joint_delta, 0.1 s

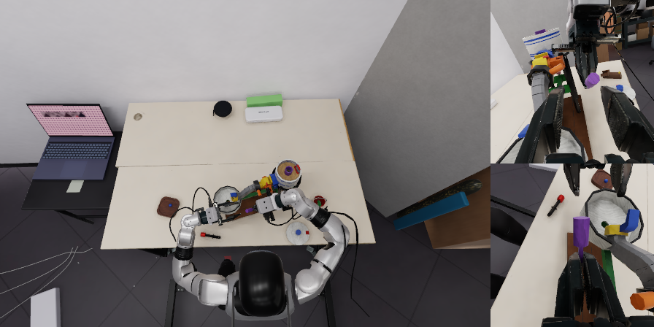R joints -87 -56 57 -4 47 24 61, 275 8 194, -5 77 -63, 93 27 25, 3. L joints -22 44 9 -18 -41 19 -66, 267 77 220, 24 -97 0, -94 -23 -25, 36. Camera 20 39 1116, 44 0 -90, -2 -100 -1

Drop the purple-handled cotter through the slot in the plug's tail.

R501508487526509489497497 L500500500500500500500499
